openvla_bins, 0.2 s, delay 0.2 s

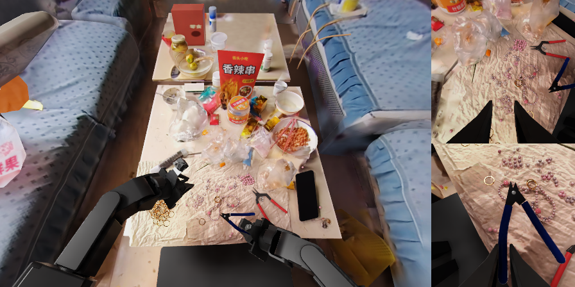R 95 288 625, -53 13 84, 47 -77 42, 13. L -87 126 605, 58 2 81, 61 65 -45, 26. Base. Camera 771, -1 -50 -87

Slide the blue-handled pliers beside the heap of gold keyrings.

118 123 128 131 121 111 0 140 147 125 121 135 144 65 128 128 128
